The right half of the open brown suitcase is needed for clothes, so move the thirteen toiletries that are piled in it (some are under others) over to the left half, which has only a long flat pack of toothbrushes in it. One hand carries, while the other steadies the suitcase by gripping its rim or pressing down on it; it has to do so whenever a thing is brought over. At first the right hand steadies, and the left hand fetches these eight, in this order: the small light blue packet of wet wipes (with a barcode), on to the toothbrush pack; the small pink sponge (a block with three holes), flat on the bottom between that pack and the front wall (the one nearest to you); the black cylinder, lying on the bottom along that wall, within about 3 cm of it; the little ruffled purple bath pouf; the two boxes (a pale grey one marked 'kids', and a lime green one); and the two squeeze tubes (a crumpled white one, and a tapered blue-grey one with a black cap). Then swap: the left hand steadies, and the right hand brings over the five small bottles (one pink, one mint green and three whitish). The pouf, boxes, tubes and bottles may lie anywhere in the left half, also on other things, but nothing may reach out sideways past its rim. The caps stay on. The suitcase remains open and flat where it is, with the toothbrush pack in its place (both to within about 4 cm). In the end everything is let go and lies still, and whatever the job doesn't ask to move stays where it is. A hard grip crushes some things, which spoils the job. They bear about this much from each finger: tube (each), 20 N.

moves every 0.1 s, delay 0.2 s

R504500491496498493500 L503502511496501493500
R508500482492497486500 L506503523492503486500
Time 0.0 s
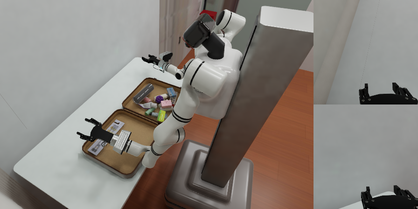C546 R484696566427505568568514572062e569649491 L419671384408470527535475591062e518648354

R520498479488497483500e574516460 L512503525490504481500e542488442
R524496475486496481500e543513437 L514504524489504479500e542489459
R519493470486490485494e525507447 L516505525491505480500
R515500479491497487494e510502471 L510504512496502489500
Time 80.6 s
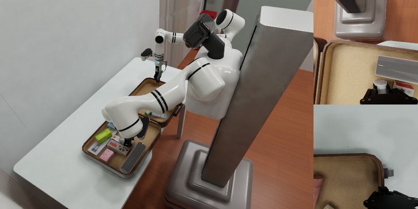C546 R507715516500600501548500588006e560634511 L470715391506598521470522407021e482602334

hold
hold
hold
hold
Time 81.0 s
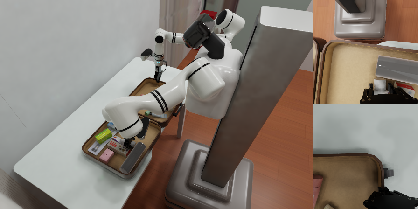C546 R507715516500600501548500588006e560634511 L471716391506598521470522407038e482602334

L499485497
L498470494
L496477495
L497493496
hold
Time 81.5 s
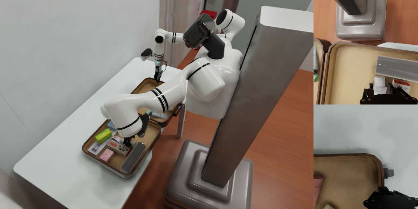C546 R507715516500600501548500588006e560634511 L471710390507597522470523407038e483599332

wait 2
L508499513499499500500
L515497525497498500500
L518496534498500500500
L517496534497500501500
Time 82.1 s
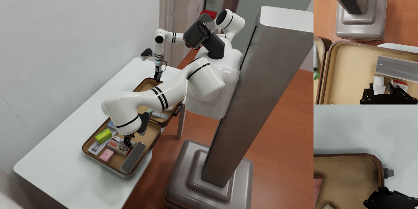C546 R507715516500600501548500588006e560634511 L472708391506598519473520406038e481597334

L518497532497499501500
L519496535498500501500
L519497533497500501500
L520497533497500501500
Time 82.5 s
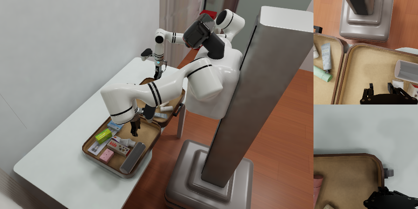C546 R507715516500600501548500588006e560634511 L479707404504599515477516404038e477599345

L520497533497500501500
L520497533497499501500
L519497533497499501505
L519497533497499500505
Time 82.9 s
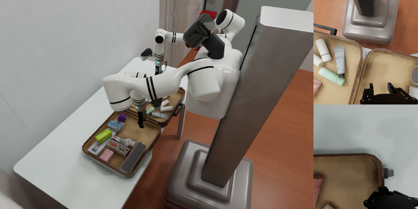C546 R507715516500600501548500588006e560634511 L486706416503599510480511403038e474602360

L520497533497499500500
L521497533497499501500
L514498521
L512498518499500500500
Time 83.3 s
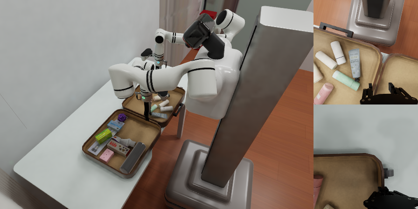C546 R507715516500600501548500588006e560634511 L492705427502600506483506402042e475604374

L510498517498498500500
L513497521499499500500
L509499512
L507499510499500500500
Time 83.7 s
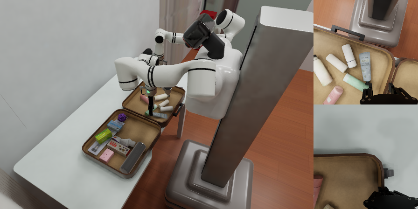C546 R507715516500600501548500588006e560634511 L497703436501600503486503401042e478604386

L506499509
L507499511499499500500
L506500508e506497514
L506499508
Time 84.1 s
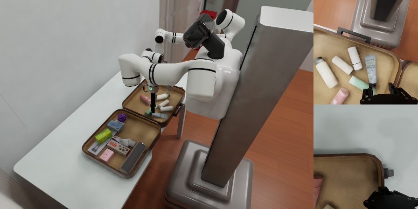C546 R507715516500600501548500588006e560634511 L500703440500600502486502401042e480604391

L505499508499500500500
L504499508
L505499507
L503500504
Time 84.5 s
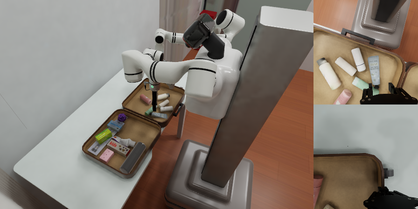C546 R507715516500600501548500588006e560634511 L501703443500600501487501401042e482604396

L502500502
hold
hold
L501511500500496500500
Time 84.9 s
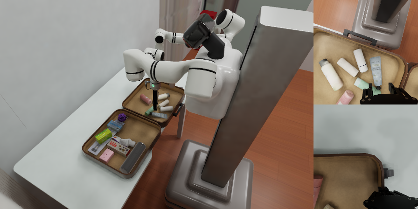C546 R507715516500600501548500588006e560634511 L502703444500600500487500401042e483604397

L501522499499493500500
L501528497499494500500
L502528499500496500500
L502526500
L502525500
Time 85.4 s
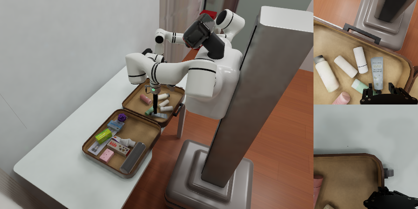C546 R507715516500600501548500588006e560634511 L502709444500600500494500400042e484608398

L502518500
L502512500
L501506501500500500494
L500502500500500500494
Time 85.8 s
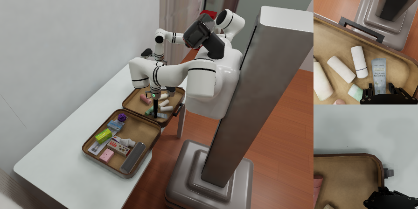C546 R507715516500600501548500588006e560634511 L502719443500600500496500400042e487613398

L500500500500500500488
L500500500500500500488
L500500500501500500488
L500500500501500500488
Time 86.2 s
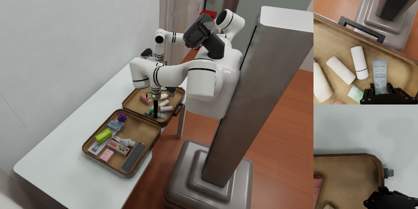C546 R507715516500600501548500588006e560634511 L502720443500600499496499400035e488614398

L499500500500500500488
L499499501500500500492
L500490501500500500494
L501482500500500500494
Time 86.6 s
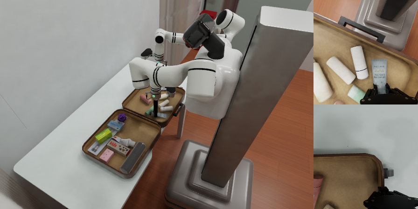C546 R507715516500600501548500588006e560634511 L502720443500600500496500400021e487614398

L499472500500500500494
L498466500500500500504
L497478501
L497493500
